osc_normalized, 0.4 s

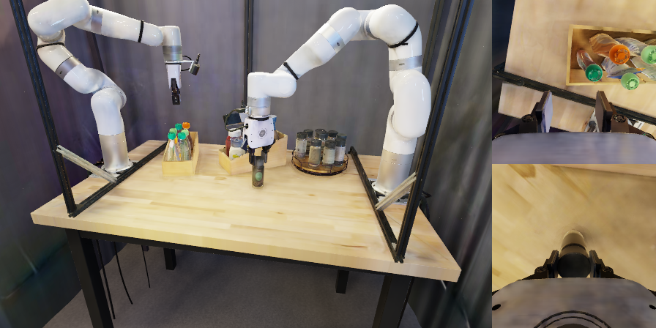R -49 -62 108, 0 -1 -100, 65 -76 1, 41. L 214 345 257, 0 0 -100, -95 -31 0, 49. Camera -1010 -186 502, 91 16 -39, 17 -98 0

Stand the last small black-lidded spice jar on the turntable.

[0.092, -0.057, 0.334, -0.001, 0.007, -0.020, 1.00, 0.000, 0.000, 0.000, 0.000, 0.000, 0.000, -0.11]
